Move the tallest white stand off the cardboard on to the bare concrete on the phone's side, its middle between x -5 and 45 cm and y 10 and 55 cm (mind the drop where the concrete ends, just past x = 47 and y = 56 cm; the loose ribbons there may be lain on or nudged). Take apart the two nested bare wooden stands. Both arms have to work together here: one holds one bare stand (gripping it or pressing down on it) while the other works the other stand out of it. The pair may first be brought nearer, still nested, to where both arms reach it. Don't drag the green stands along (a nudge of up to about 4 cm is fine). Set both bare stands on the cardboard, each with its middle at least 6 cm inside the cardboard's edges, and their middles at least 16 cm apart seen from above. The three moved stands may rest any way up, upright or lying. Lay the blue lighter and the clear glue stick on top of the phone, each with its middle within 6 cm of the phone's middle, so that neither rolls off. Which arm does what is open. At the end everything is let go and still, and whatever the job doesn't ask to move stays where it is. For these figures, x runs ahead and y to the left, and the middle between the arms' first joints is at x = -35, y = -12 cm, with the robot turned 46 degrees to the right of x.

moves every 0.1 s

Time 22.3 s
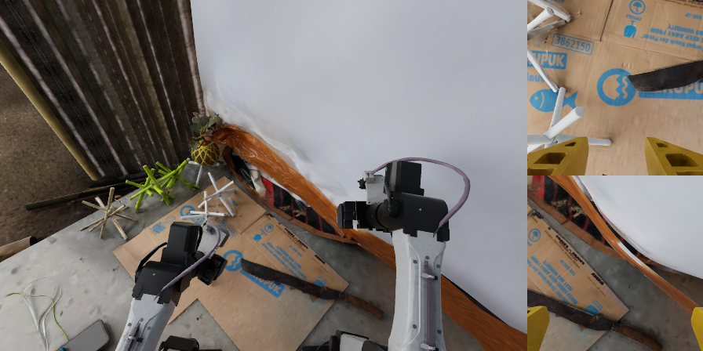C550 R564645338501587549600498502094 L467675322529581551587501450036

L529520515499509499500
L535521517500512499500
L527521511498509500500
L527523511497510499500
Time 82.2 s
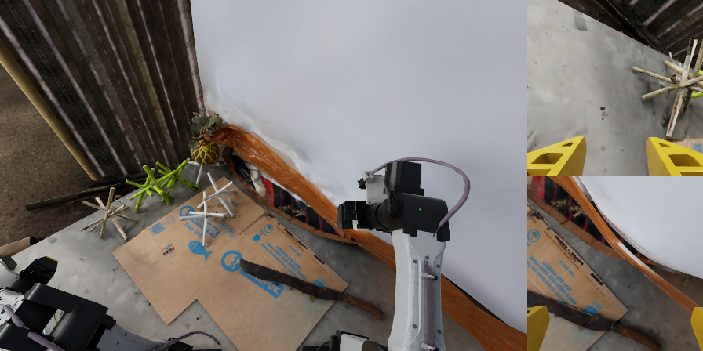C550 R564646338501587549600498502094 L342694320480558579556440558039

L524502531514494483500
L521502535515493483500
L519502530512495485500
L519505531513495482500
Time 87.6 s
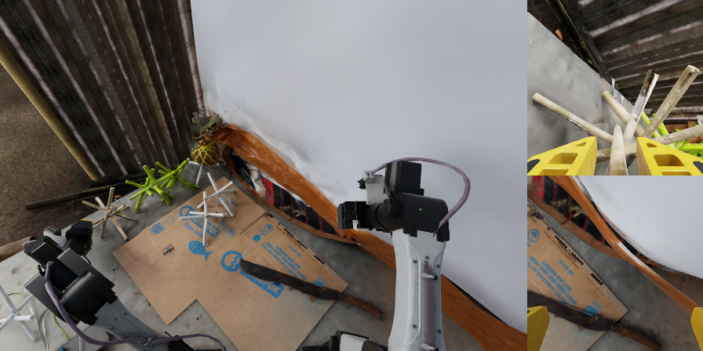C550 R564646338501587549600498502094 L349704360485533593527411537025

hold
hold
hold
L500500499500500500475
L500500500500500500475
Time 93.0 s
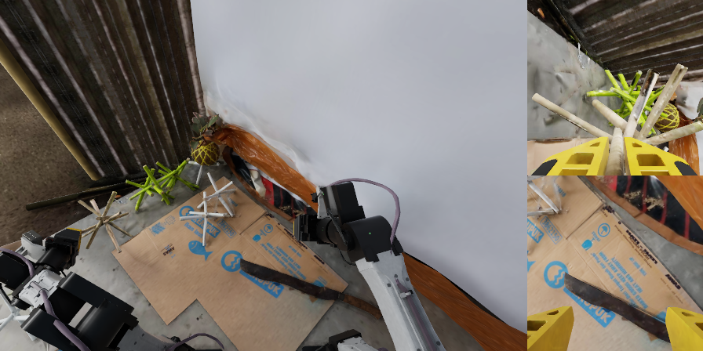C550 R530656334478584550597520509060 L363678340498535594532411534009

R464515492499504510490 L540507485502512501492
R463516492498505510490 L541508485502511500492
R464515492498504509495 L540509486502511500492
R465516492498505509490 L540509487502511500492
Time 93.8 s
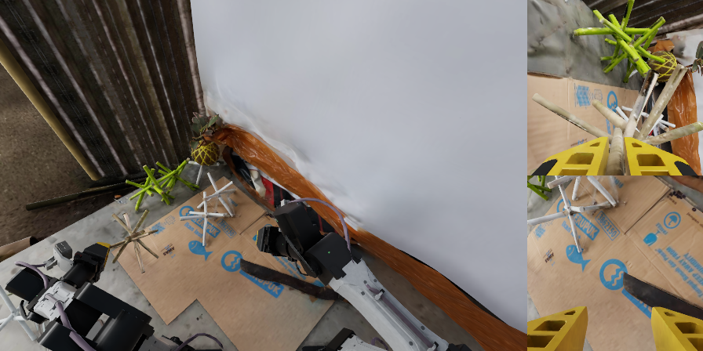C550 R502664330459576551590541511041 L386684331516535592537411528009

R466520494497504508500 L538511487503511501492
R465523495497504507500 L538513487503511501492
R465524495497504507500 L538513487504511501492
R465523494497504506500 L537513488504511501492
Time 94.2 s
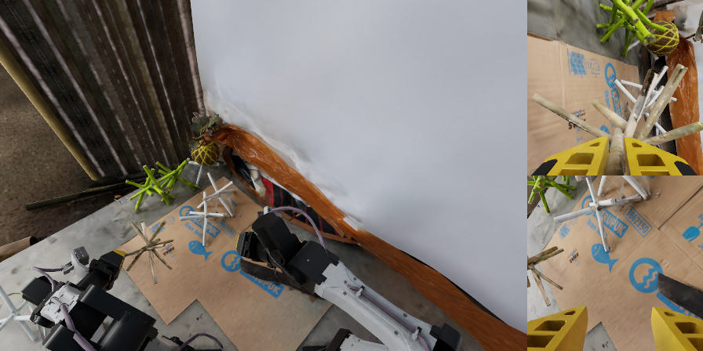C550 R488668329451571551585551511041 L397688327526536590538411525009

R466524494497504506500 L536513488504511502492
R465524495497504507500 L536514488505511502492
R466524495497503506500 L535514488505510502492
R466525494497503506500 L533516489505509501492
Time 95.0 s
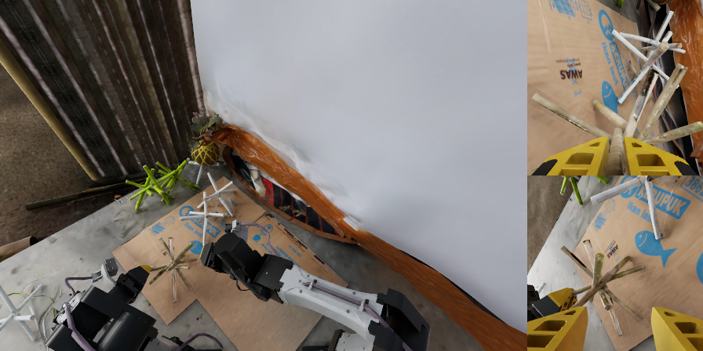C550 R463677325439562549575566510041 L414698320538536586547413516009

R486516498499503499500 L512508497502501496492
R484514498 L513509497501500494492
R485510499 L511508498501500494492
R487505500 L510507498501500494492
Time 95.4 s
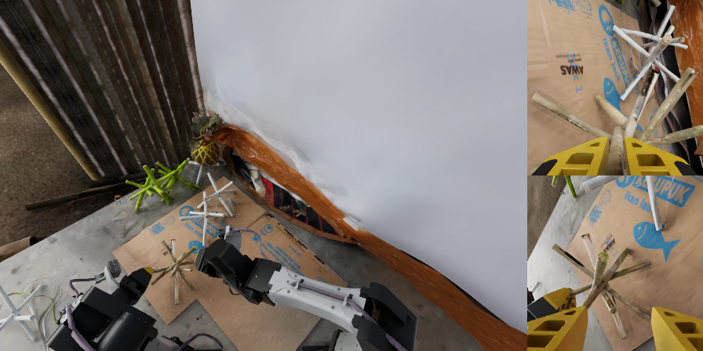C550 R459682324440564549576565508041 L415699320538536586548413515009

R487500502 L510506498501500494492
R487496503 L510506498501500494492
R486494503 L510507498500500493492
R486494502 L509507498500500493492
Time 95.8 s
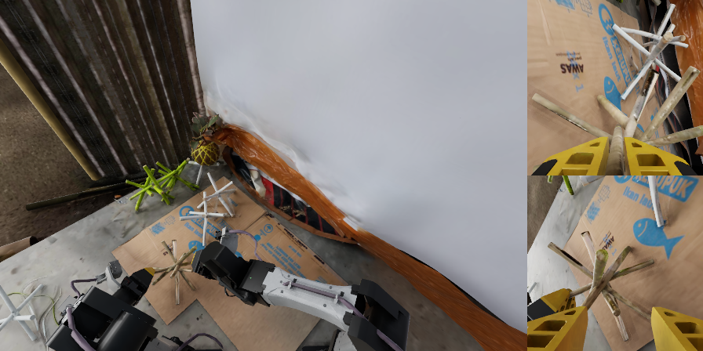C550 R457684323441565549577564507041 L415700320538535586548414514009

R486495502 L509507498500500493492
R489494503 L509507498500500493492
R492493503 L509506498500500493492
R494492503 L509506499500500493492
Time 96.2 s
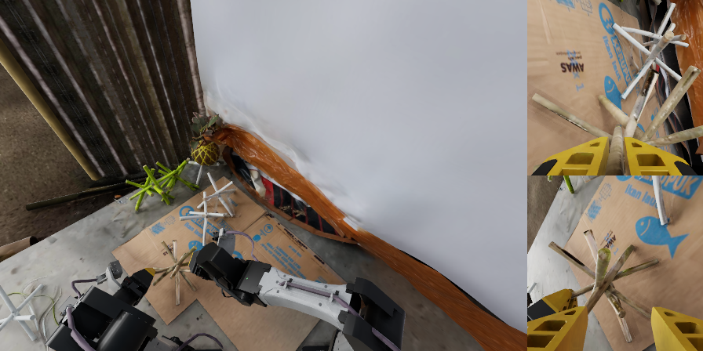C550 R455685323441565549577564507041 L416700320538535586548413514009

R494492503 L509506499500500493492
R493492503 L507504499500500495492
R493492503 L504501500500500496492
R495494502 L502500500
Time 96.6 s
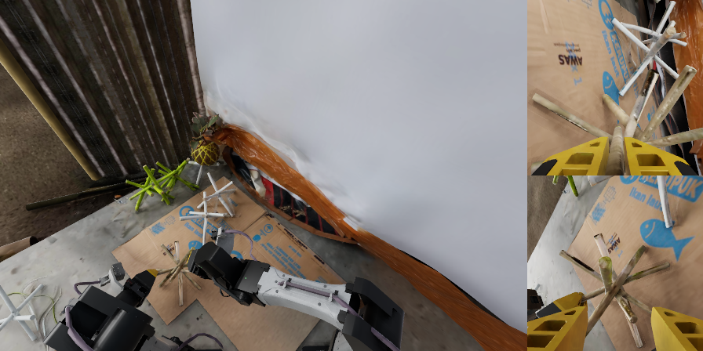C550 R454683323441563550576565508041 L417702319539533586544411514009

R498498502
hold
hold
hold
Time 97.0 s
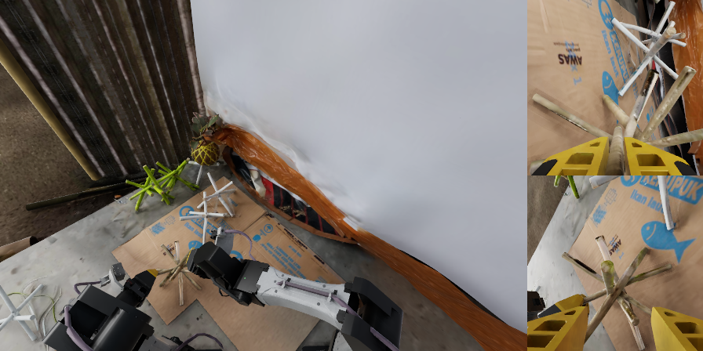C550 R454683324441563551576565507041 L418702319539533586543411514009

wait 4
R489508505500495501500
R480515510500492502500
R482518508499491500500
R486520506498488499500
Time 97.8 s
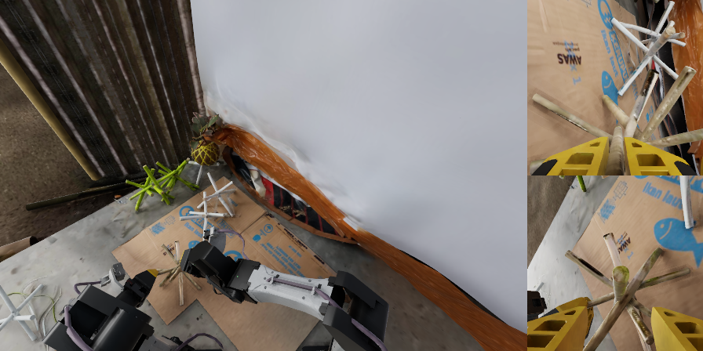C550 R447687325437561548574567512041 L418702319539533586543411514009

R487513508499487501500
R486510509500486502500
R491510504500488501500
R492509502499489500500
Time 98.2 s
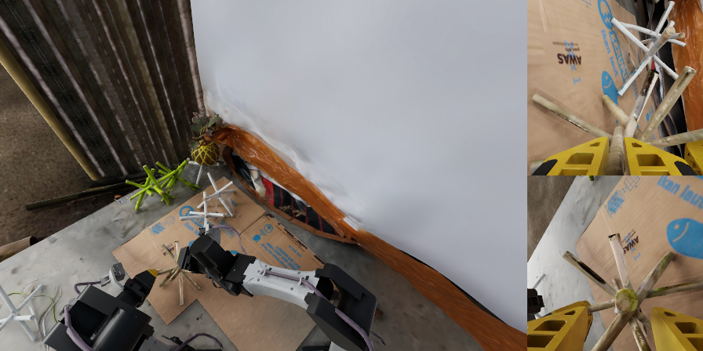C550 R443690328432560542571568519041 L418702319539533586543411514009

R493508502499490500500
R493507504499491501500
R495507504500492501500
R495507504500494501500
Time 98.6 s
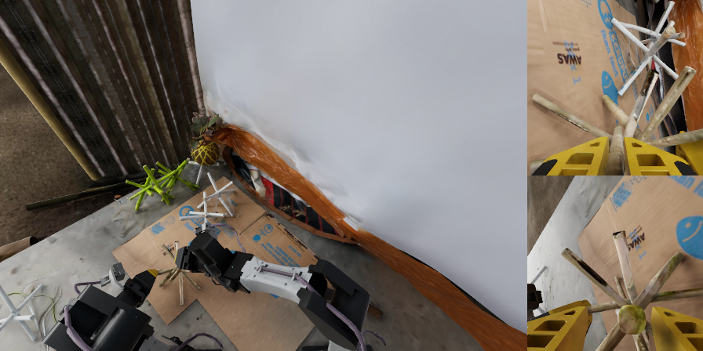C550 R440692328428559537569569523041 L418702319539533586543411514009

R495506504500495500500
R496506505499496500500
R499504504499497500493
R501503504499498500493
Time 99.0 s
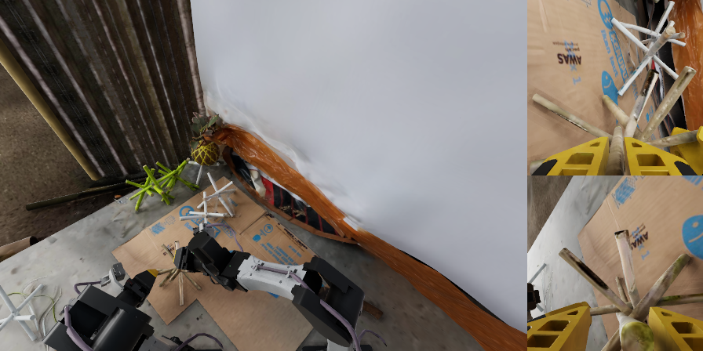C550 R439693329428559536568569524037 L418702319539533586543411514009

R502502503
R502501503
R502502503
R502502503
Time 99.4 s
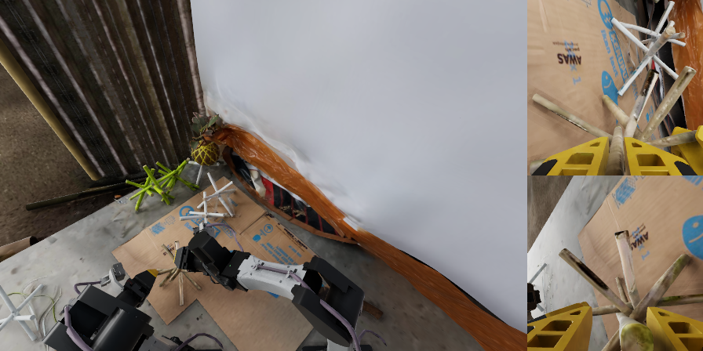C550 R439693329427559535568569524035 L418702319539533586543411514009

R502502503500498500494
R501501501500498500494
hold
hold
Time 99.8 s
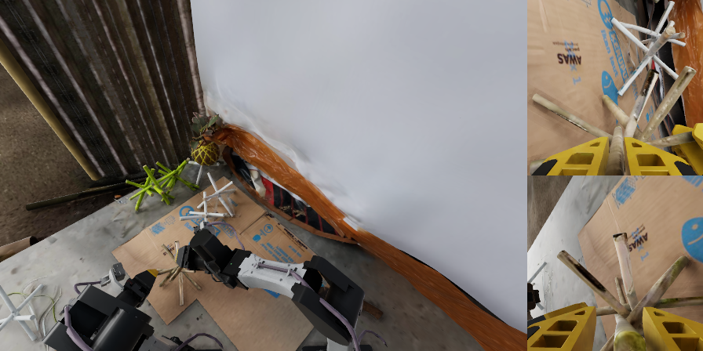C550 R439693330427559534568569525030 L418702319539533586543411514009

hold
hold
R501501500500501499494
R501501500500501499494
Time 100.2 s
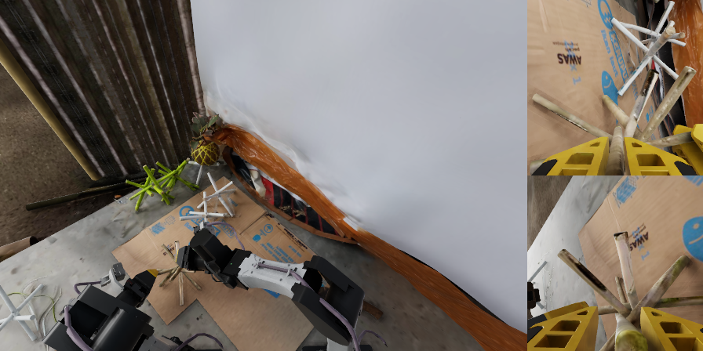C550 R439693330427559534567569526026 L418702319539533586543411514009

hold
hold
hold
hold
R500500500500500500475
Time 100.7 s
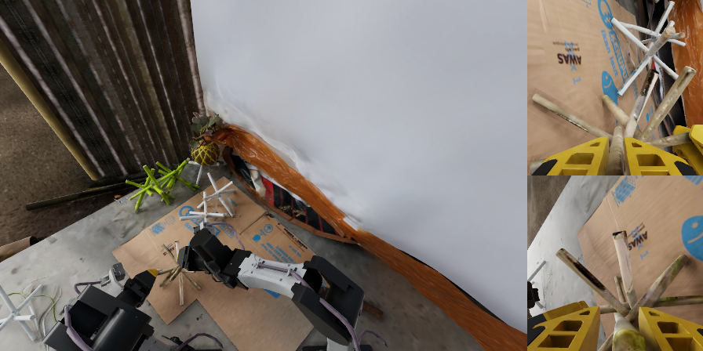C550 R439694330427559534568569525018 L418702319539533586543411514009

R500499500500500500475
R499499500500500501490
R499499500500500501490
R499499499500500501490
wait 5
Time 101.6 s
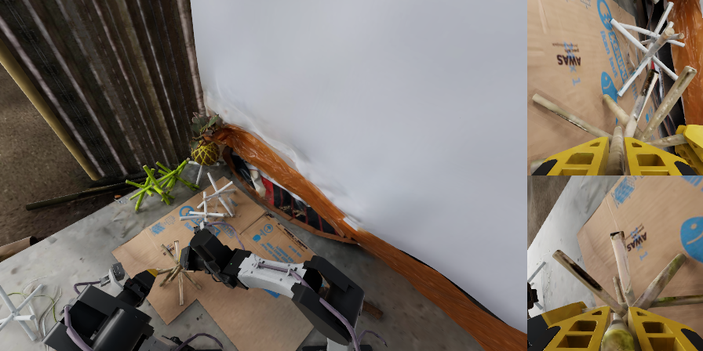C550 R439694330427559534568569525011 L417702319539532586543411514009

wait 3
R502498502499497500490
R503495504498495501490
R504490507497490502490
R505485510496486502490
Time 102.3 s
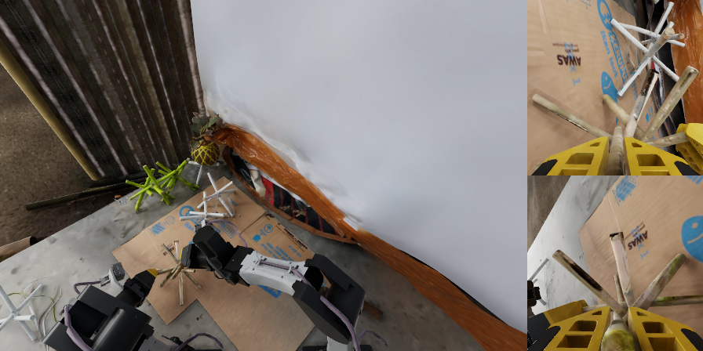C550 R440693331425560529566571525011 L417702319539532586543411514009

R506478513496482504490
R505474514496478505490
R504473511496475506490
R503474509496473507490
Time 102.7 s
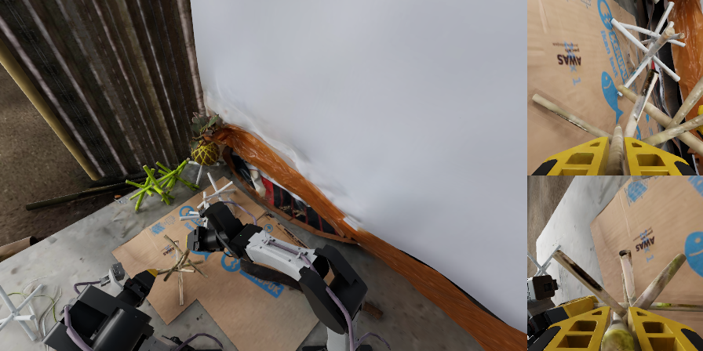C550 R443686337420559513560574530011 L417702319539533586543411514009

R503471504499475505490
R504467501502477503490
R504461499506481502490
R504458500510484502490
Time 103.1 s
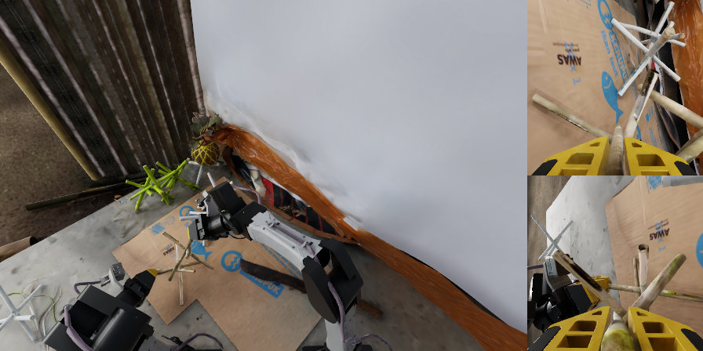C550 R445677338420560496554575539011 L417702319539533586543411514009

R506461501513488502490
R508464501515491501490
R508474500511494501490
R506479501508496502490
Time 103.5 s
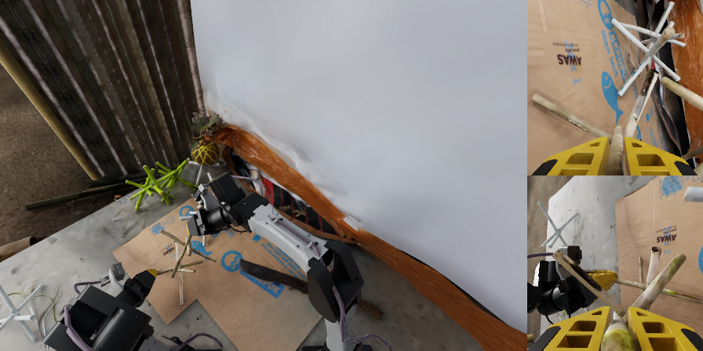C550 R445671338420560495550571549011 L417702319539533586543411514009

R506482502506498502490
R506482502505499502490
R506482501505499502490
R506482501504500502490
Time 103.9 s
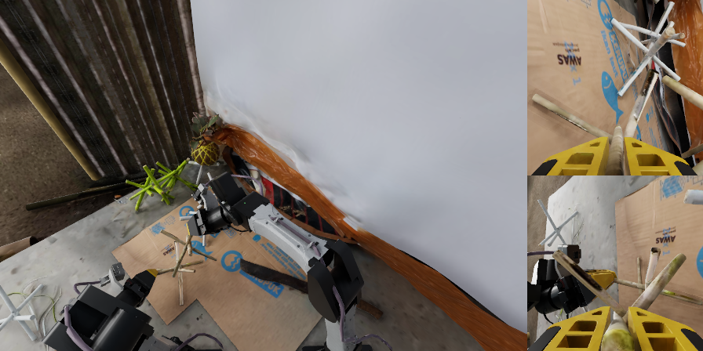C550 R446671339421560495550570551011 L417702319539533586543411514009

R505483501504500502490
R503485500503500502490
R501490500
R501498500
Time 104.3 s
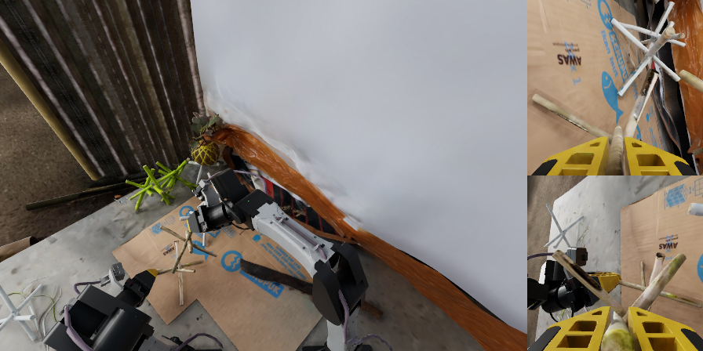C550 R447666339419559497548569554011 L417702319539533586543411514009

R500503500
R500504500
R500504500
R500504500
R500503500
R500503500
R500503500
R500503500
R500503500
R511506490500499500490
R521509480499498500490
R525509476
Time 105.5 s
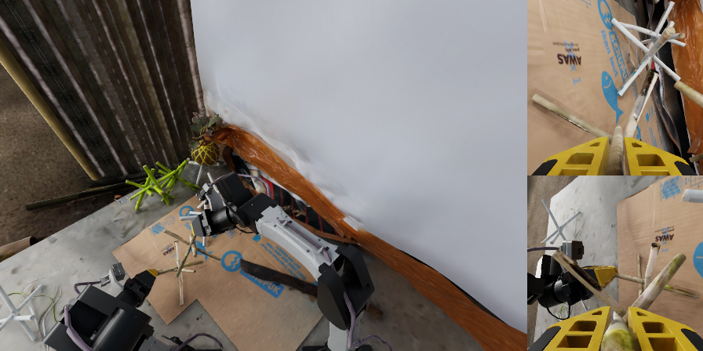C550 R451668336420560497549569553011 L418702319539533586543411514009

R527507474500496501490
R529509473501494502490
R531515471500494501490
R531519472500493501490 L500500500500500500532
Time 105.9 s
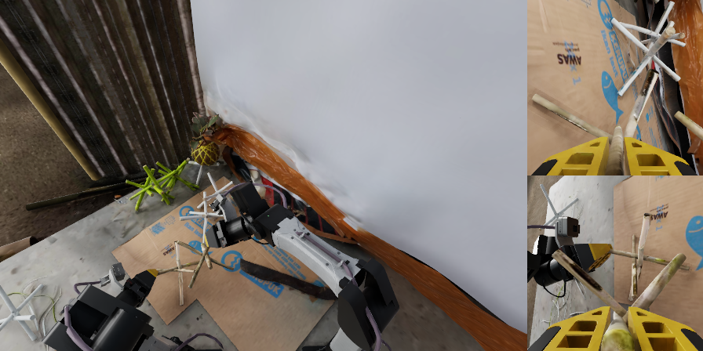C550 R461671329420560495548569554011 L418702319539533586543411514013

R531521472500493501490 L500500500500500500532
R531522473500493502490 L500500500500500500522
R531524474500493502490
R530525474500492502490
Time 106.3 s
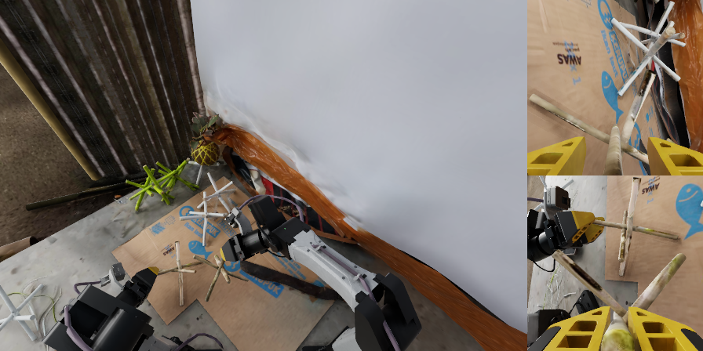C550 R472677323420560493547569556011 L418702319539533586543411514039

R528526474499492502490
R527528475500492502490 L497494495
R526530475500492502490 L495488489
R521528479500493503490 L486481483502500504500
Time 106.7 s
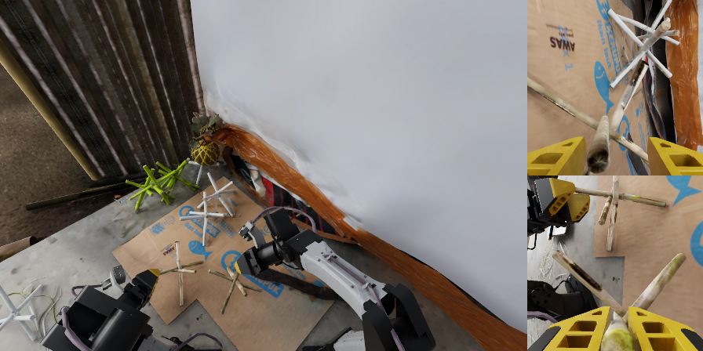C550 R481686317421561489545569557011 L420699316542531585534408517039

R515524482500494503490 L477477480504500510500
R508519485499494503490 L475477477504502513500
R505517487499495503490 L477478475504503515500
R502512490499496502490 L483488483503504515500
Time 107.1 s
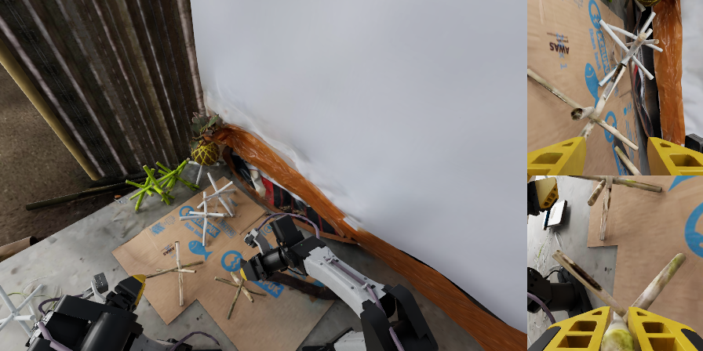C550 R484691316421560488542568560011 L414691309539530587534407517039

R502510490498497501490 L489497491503504514500
R501507491497498501490 L494501497501504510500
R501507491497498501490 L495500498500503506500
R501507491497498501530 L494499498500502504500
